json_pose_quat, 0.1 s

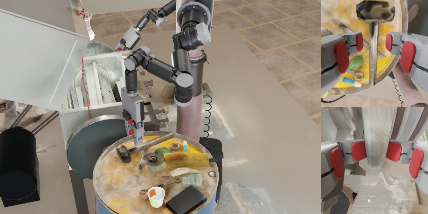R 544 -332 -55, 59 22 -78, 35 -94 -1, 15. L 236 607 99, 0 -1 -100, 58 -81 0, 55. Base. Head 14 58. Camera -53 1996 1378, 9 -79 -61, -99 -12 0
{"right": {"position": [0.544, -0.332, -0.055], "rotation": [0.062, -0.928, -0.167, -0.329], "gripper": 0.015}, "left": {"position": [0.236, 0.607, 0.099], "rotation": [0.002, 0.952, 0.306, -0.002], "gripper": 0.055}, "base": [0.000, 0.000, 0.000], "head": [0.247, 1.012]}

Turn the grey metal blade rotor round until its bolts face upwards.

{"right": {"position": [0.545, -0.333, -0.049], "rotation": [0.062, -0.929, -0.167, -0.325], "gripper": 0.014}, "base": [0.000, 0.000, 0.001], "head": [0.244, 1.014]}
